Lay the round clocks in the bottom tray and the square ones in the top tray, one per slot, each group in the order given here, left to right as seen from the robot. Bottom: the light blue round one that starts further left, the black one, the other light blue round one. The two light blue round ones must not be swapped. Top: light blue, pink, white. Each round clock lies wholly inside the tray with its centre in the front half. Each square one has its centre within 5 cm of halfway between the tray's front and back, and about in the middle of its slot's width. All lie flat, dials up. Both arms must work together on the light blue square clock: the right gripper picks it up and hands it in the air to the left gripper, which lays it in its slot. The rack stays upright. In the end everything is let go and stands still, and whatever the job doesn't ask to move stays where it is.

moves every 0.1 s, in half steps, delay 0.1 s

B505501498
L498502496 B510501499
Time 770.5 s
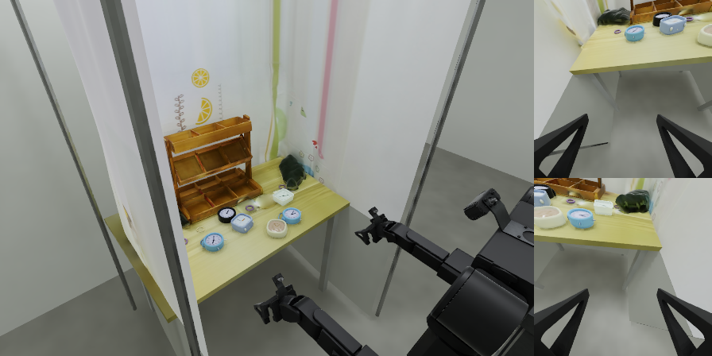C534 R606743508453551572578485561099e685721421 L500743418437553557573516566099e573721326

L500502497 B515502500
L498502496 B519503500
L500504497 B520503500
L498502496 B520504500
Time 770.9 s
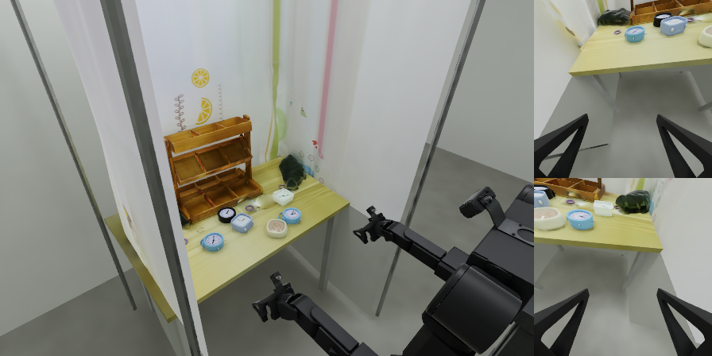C534 R604743510453551572578485561099e683721423 L497743420437553557573516566099e571721328

L500504497 B520504500
L498504496 B520504500
L500504497 B520504499
L498502496 B520504500
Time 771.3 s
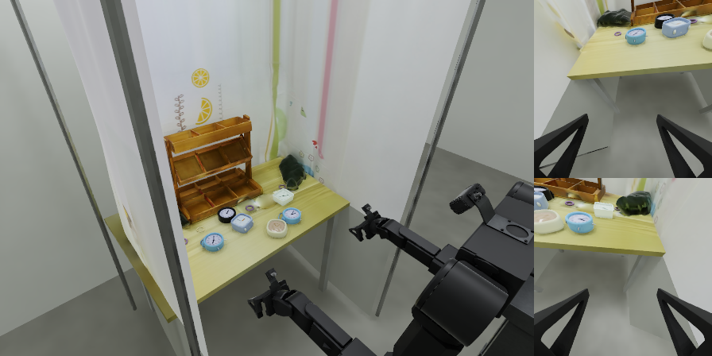C534 R600743514453551572578485561099e679721426 L494743423437553557573516566099e567721331

L500504497 B520504500
L498502496 B520504500
L500504497 B521504500
L498504496 B521504500
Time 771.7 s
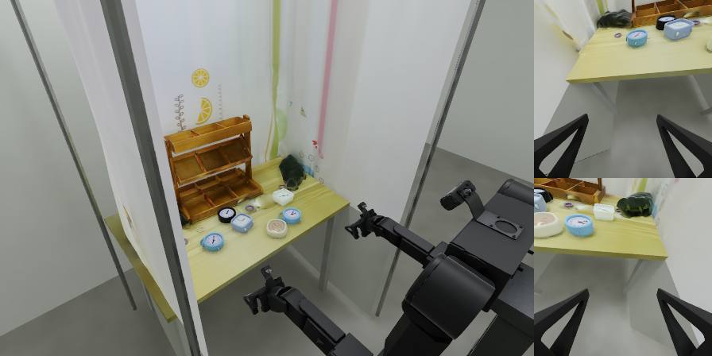C534 R596743516453551572578485561099e676721429 L490743426437553557573516566099e564721334

L498504496 B521504500
L498504496 B521504500
L500504497 B520503500
L498504496 B520503500
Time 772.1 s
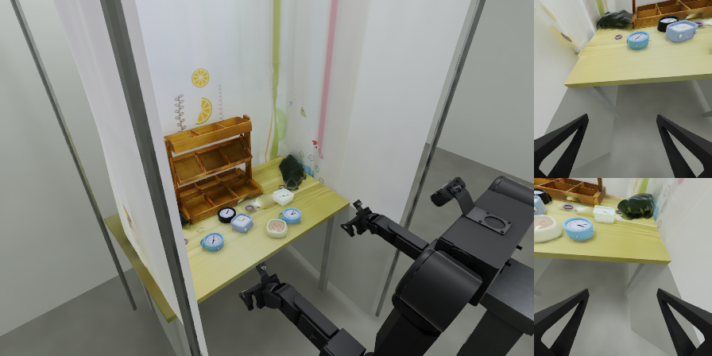C534 R592743520453551572578485561099e672721433 L486743430437553557573516566099e559721338

L500502497 B520503500
B520504500
B520504500
B520504499
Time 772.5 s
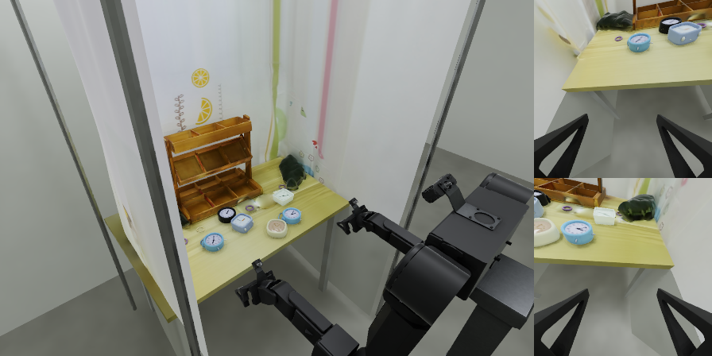C534 R588743523453551572578485561099e668721436 L482743433437553557573516566099e556721341

B520504500
B520504500
B520504500
B521504500
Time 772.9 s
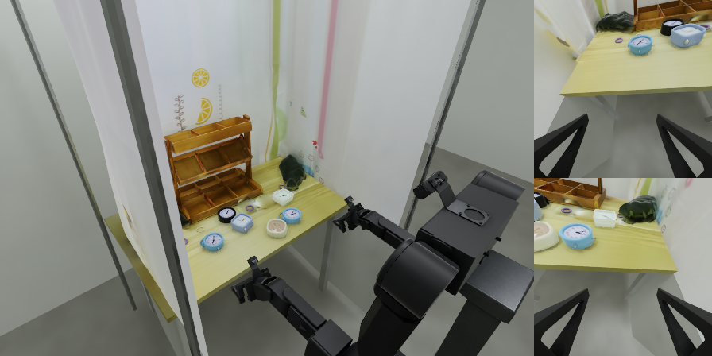C534 R584743527453551572578485561099e664721439 L478743436437553557573516566099e552721344

B521504500
B521504500
B520504500
B520504500
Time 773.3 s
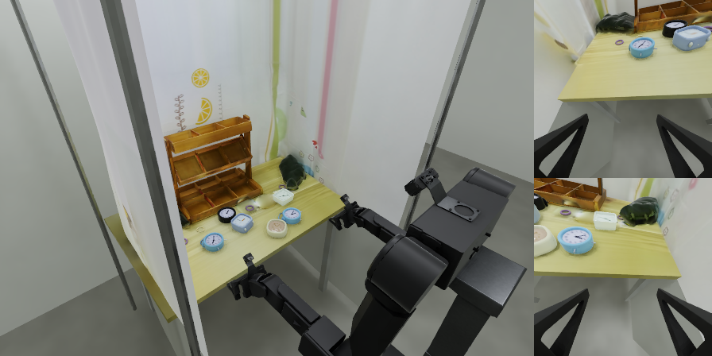C534 R581743530453551572578485561099e660721442 L474743440437553557573516566099e548721348

B520504500
B520504500
B520504500
B520504500
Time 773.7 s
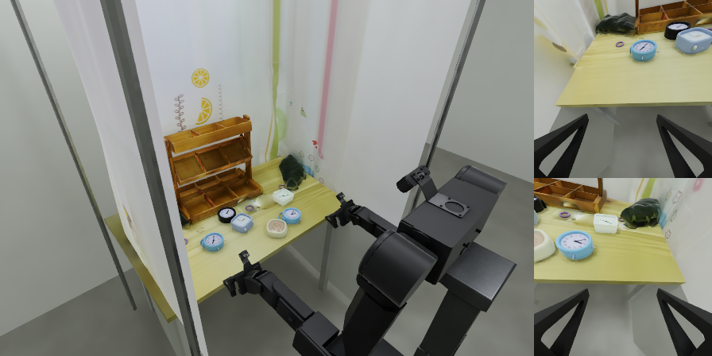C534 R577743533453551572578485561099e657721445 L471743442437553557573516566099e545721350

B520503500
B521503500
B521503500
B521504500
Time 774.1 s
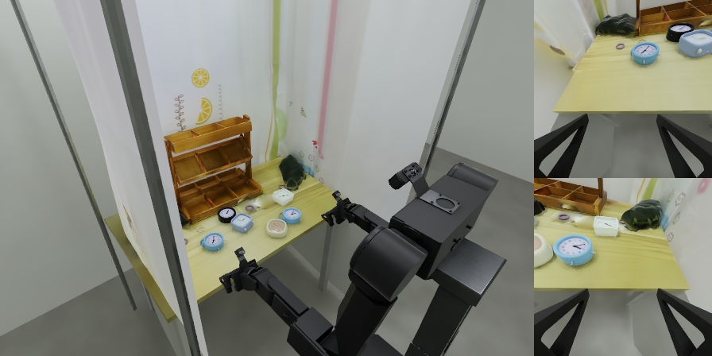C534 R573743537453551572578485561099e652721449 L467743446437553557573516566099e540721354

B521504500
B520504500
B520504500
B520504500
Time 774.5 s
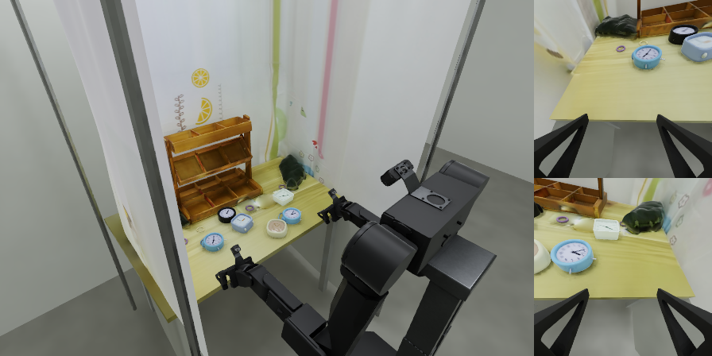C534 R569743540453551572578485561099e649721452 L463743450437553557573516566099e536721358

B520504500
B520504500
B520504500
B520504500
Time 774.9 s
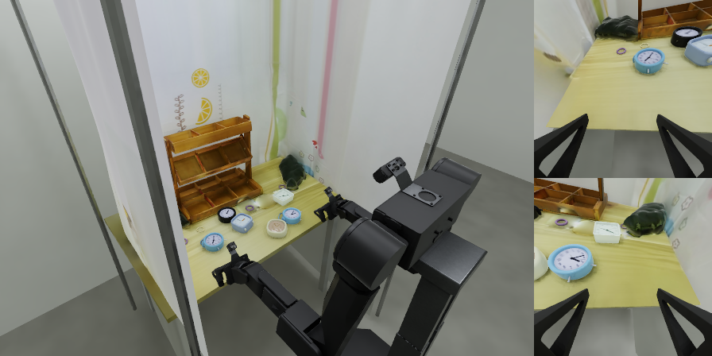C534 R565743543453551572578485561099e645721456 L459743453437553557573516566099e533721361

B520504500
B520504500
B520504500
B521504500
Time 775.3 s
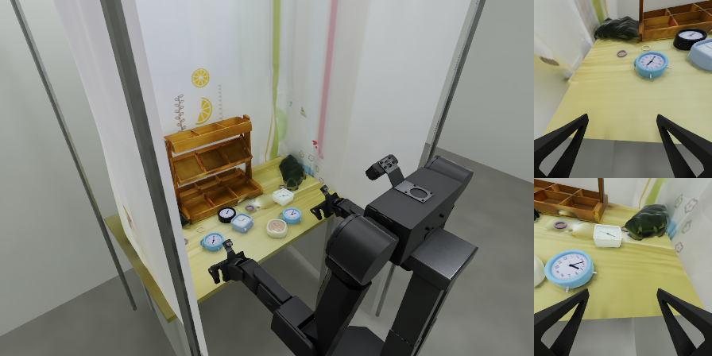C534 R561743546453551572578485561099e641721459 L455743456437553557573516566099e529721364

B521503500
B521503500
B521503500
B520504500
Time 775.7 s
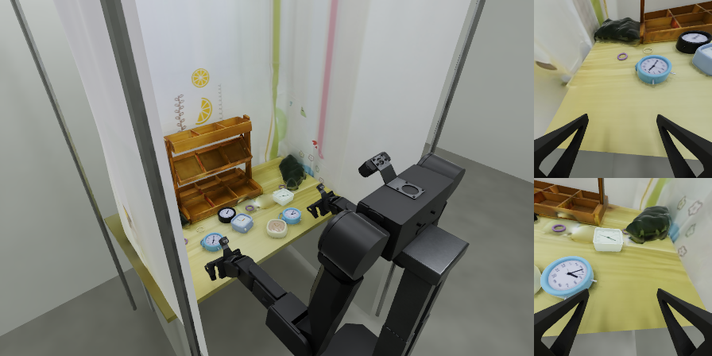C534 R557743550453551572578485561099e637721462 L451743459437553557573516566099e525721367

B520504500
B520504500
B520504500
B520504500
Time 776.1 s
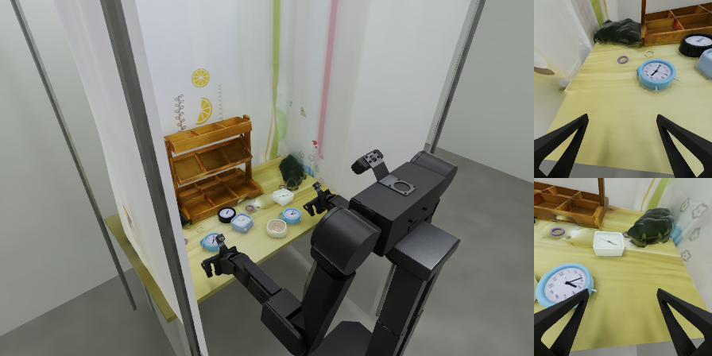C534 R554743553453551572578485561099e633721465 L447743463437553557573516566099e521721371

B520504500
B520504500
B520504500
B520504500
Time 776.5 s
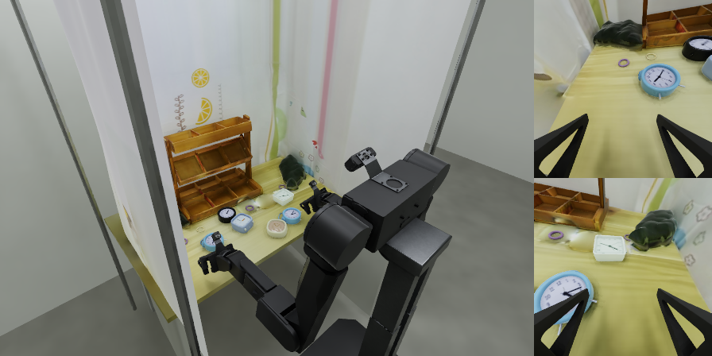C534 R550743556453551572578485561099e630721468 L444743465437553557573516566099e518721373

B521504500
B521504500
B521504500
B520504500
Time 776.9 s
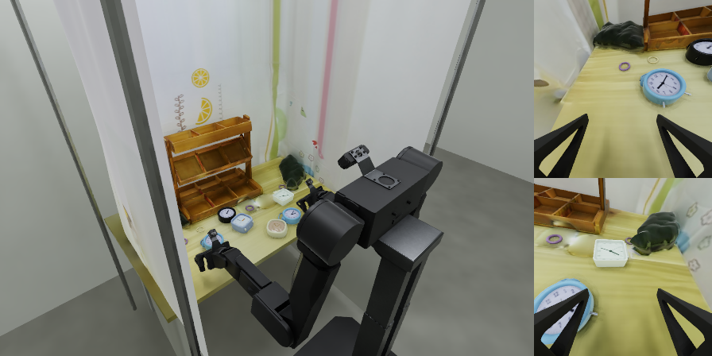C534 R546743560453551572578485561099e625721472 L440743469437553557573516566099e513721377

B520504500
B520503500
B520503500
B520503500
